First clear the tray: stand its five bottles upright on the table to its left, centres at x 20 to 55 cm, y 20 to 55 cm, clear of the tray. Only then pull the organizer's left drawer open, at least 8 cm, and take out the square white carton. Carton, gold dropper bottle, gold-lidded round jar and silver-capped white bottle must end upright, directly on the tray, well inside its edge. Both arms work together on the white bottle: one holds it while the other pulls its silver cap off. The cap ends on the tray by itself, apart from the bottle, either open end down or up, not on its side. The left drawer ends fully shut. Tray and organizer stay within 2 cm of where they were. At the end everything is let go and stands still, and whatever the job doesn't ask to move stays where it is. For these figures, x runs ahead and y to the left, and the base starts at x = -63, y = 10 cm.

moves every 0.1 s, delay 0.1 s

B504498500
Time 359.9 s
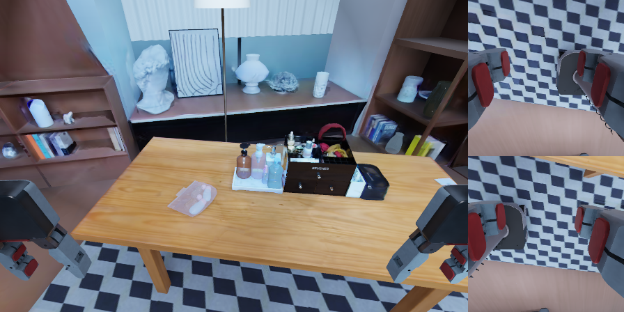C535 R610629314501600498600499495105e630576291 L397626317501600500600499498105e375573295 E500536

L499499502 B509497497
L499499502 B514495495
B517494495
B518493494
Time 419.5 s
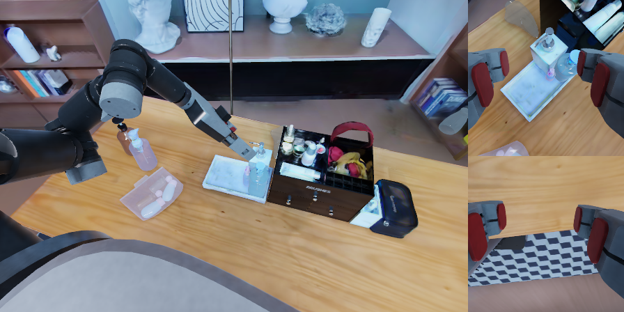C552 R635626258500600498588499452105e642572228 L505636371549584525545500411106e409587336 E527552

L516509476500504502500e508496503
L512509478500504502500e506496502
L510508481500504501500e504497502
L508506486e503498501
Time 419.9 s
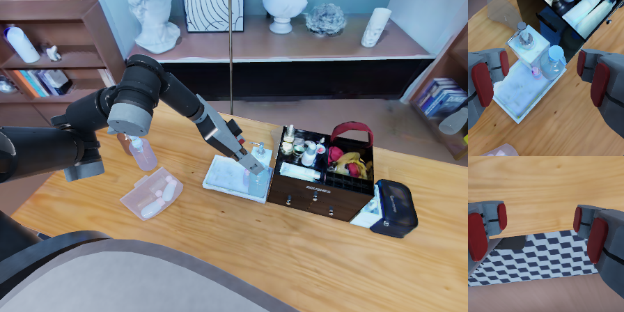C552 R635626258500600498588499452105e642572228 L512639361548585522540501409106e412585338 E527552

L505504490500501501500e504498501
L503502493e503499501
L502500497e500500500
hold
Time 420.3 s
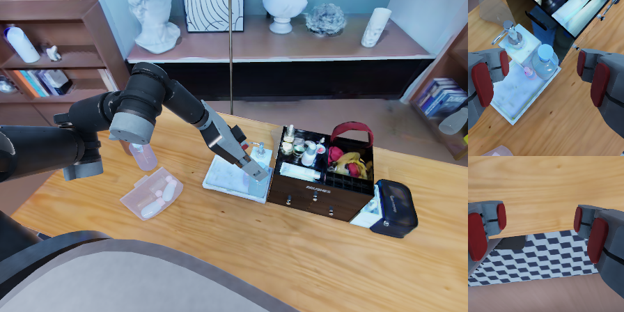C552 R635626258500600498588499452106e642572228 L513641358548585522539501408106e413584338 E527552

hold
hold
hold
hold
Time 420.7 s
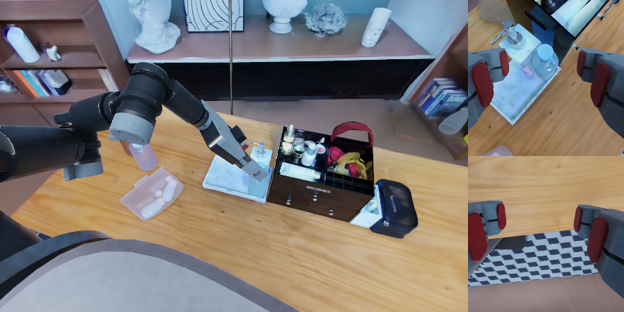C552 R635626258500600498588499452105e642572228 L514641357548585521539501408106e413584338 E527552

hold
hold
hold
hold
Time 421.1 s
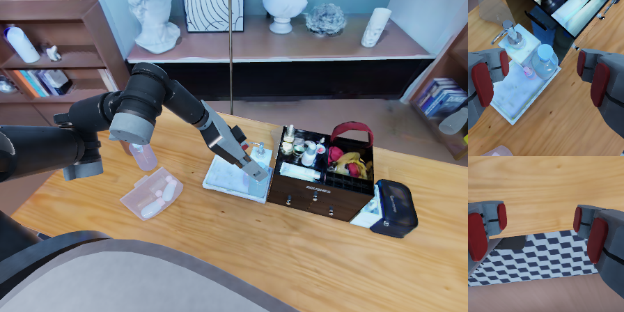C552 R635626258500600498588499452104e642572228 L514641357548585521539501408106e413584338 E527552

hold
hold
hold
hold
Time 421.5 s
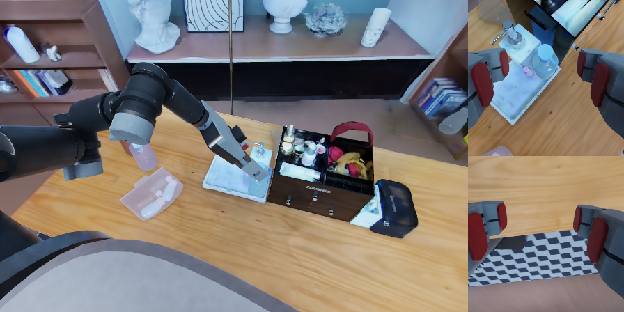C552 R635626258500600498588499452105e642572228 L514641357548585521539501408106e413584338 E527552

hold
hold
hold
L502503501500501500460
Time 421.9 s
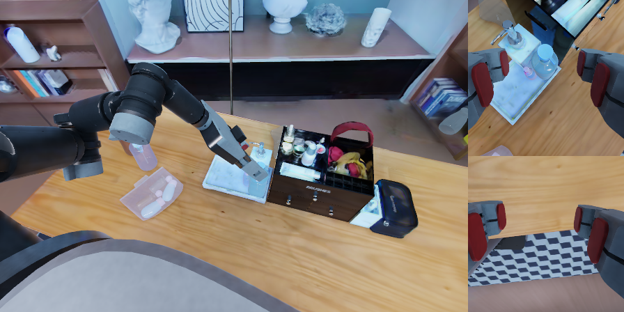C552 R635626258500600498588499452105e642572228 L514641357548585521539501408106e413584338 E527552

L503505501500501500460
L503505501500500500482e508515492
L504505501500500500486e511518490
L505505499499500499508
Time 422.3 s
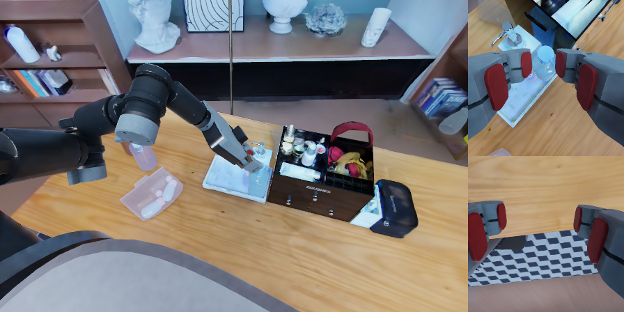C552 R635626258500600498588499452104e642572228 L515642358548585522538502408046e415587337 E527552

L504505500
L503505501
L504505501e510512492
L504507501e511515489
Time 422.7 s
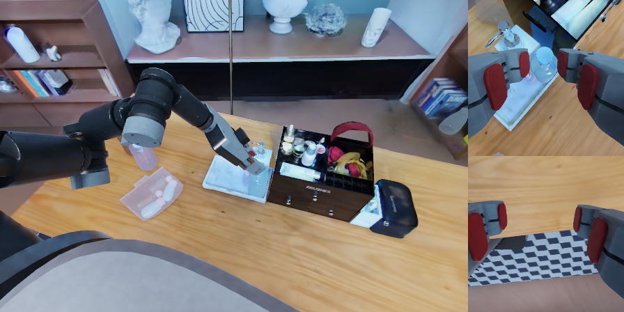C552 R635626258500600498588499452105e642572228 L517644358548585521539501408049e416590335 E527552

L506509501
L505509502
L505508502
L505508502e507510492
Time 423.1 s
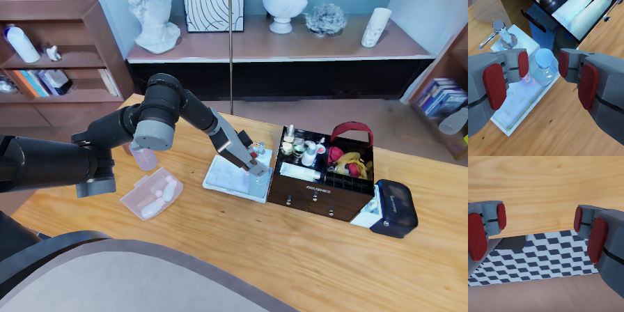C552 R635626258500600498588499452106e642572228 L519647359549585521539501408051e419594332 E527552

L504509502e508511490
L506509500
L505509501
L502506501500500500488
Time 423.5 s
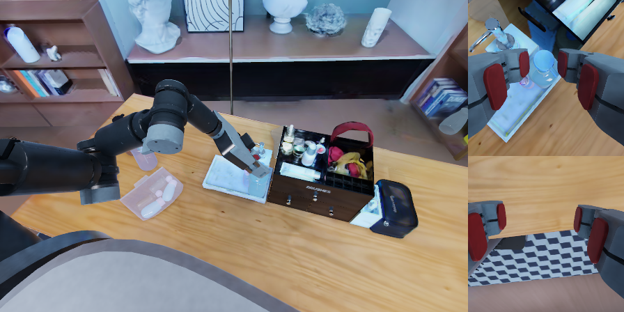C552 R635626258500600498588499452105e642572228 L521651360549585521539501408049e422597329 E527552

L500502500500500500489
L500501500e506505494
L501501501e507506493
L502501499500500500491
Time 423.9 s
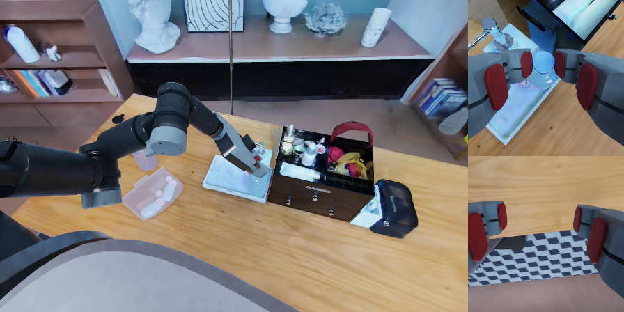C552 R635626258500600498588499452104e642572228 L522652360549585521538501408036e423598328 E527552

L501501500500500500490
L500501500500500500506
hold
L500495500
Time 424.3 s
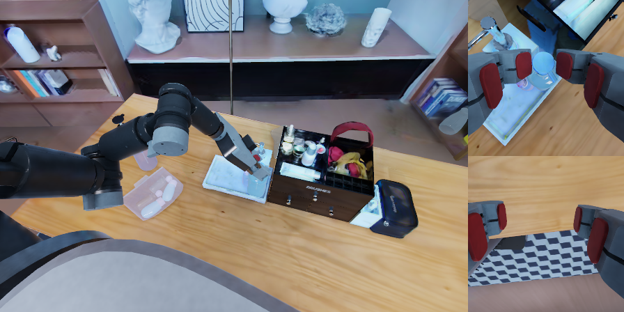C552 R635626258500600498588499452105e642572228 L522653360549585521539501408025e424599327 E527552

L500488500500500500505
L501473501e513489505
L501460501e517482509
L502456500
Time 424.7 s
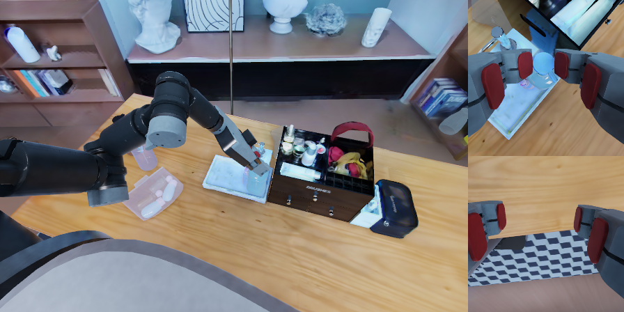C552 R635626258500600498588499452105e642572228 L521645360548585521538501408026e427595329 E527552

L502454502
L501455501
L502455501
L491461508500494500500
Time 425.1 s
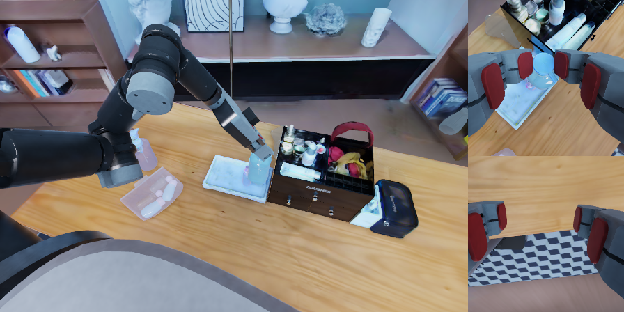C552 R635626258500600498588499452104e642572228 L521626360548585521538501408026e433584334 E527552

L481466514500487500500
L479469515501485499500
L479469514501486499500
L477469514500486500500
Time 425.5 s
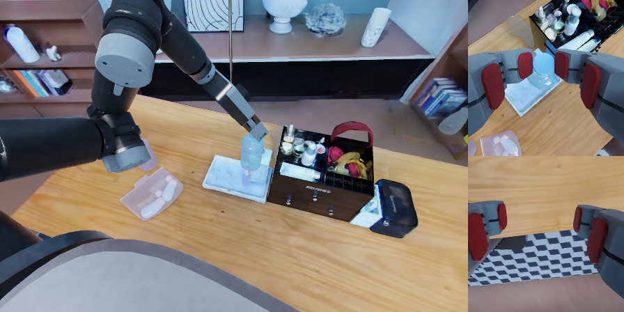C552 R635626258500600498588499452105e642572228 L513612366543585530555501416026e437574337 E527552

L479467515500485500500
L489482509501492500500
L499495502
hold
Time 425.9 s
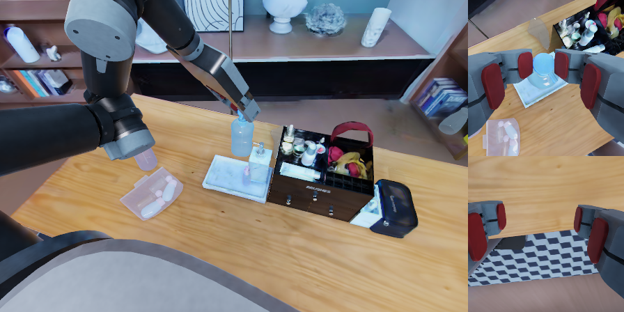C552 R635626258500600498588499452106e642572228 L506601370538585537568502427026e440566338 E527552

hold
hold
hold
hold
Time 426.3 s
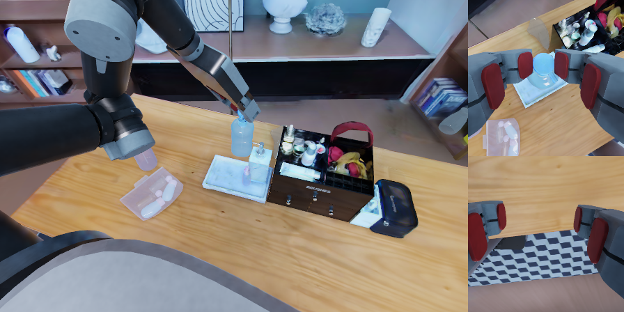C552 R635626258500600498588499452105e642572228 L506601370538585537568502427026e440567338 E527552

hold
hold
hold
hold
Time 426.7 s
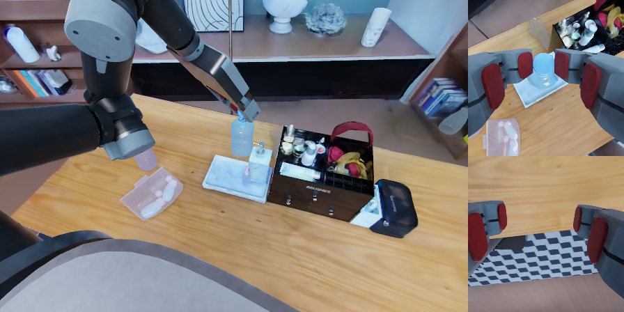C552 R635626258500600498588499452105e642572228 L506601370538585537568502427026e440567338 E527552

hold
hold
hold
hold
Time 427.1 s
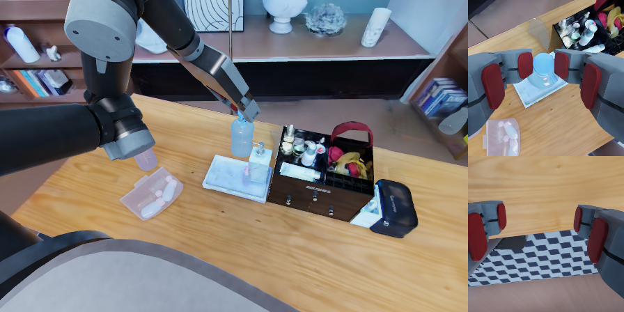C552 R635626258500600498588499452105e642572228 L506601370538585537568502427026e440567338 E527552

hold
hold
hold
hold
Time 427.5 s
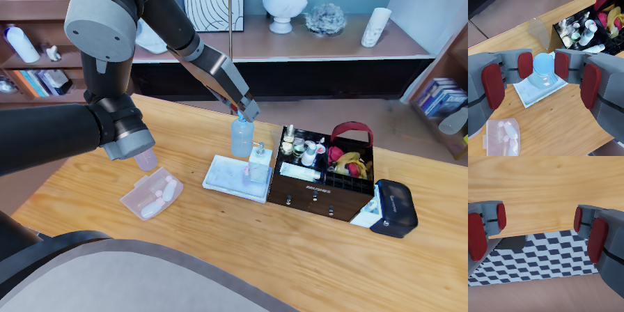C552 R635626258500600498588499452105e642572228 L506601370538585537568502427026e440567338 E527552

hold
hold
L498504504499499500500e497502501
L493515513496498500500e488506503
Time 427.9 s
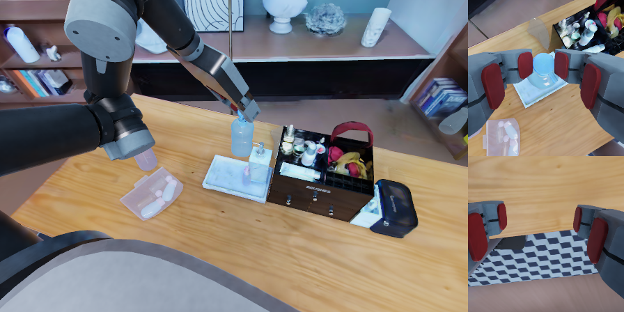C552 R635626258500600498588499452104e642572228 L507602370538585537568501426026e439567338 E527552

L485528526493495500500e477512506
L473539541492492500500e468516507
L460549554491490500500e459519506
L445555564491487499500e452518503
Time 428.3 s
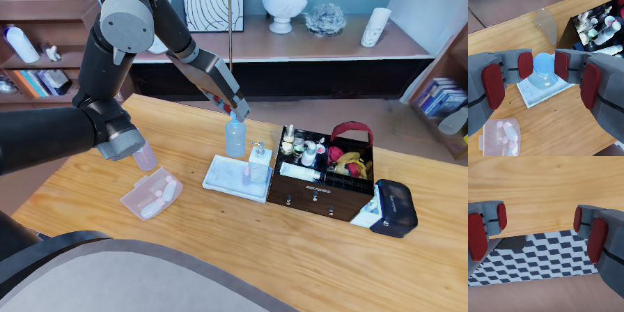C552 R635626258500600498588499452105e642572228 L499615384536588531573494432026e428572340 E527552

L427557571494484498500e446517500
L406556576497483499500e443515496
L387551575501482500500e444509492
L375542569504481501500e446505489
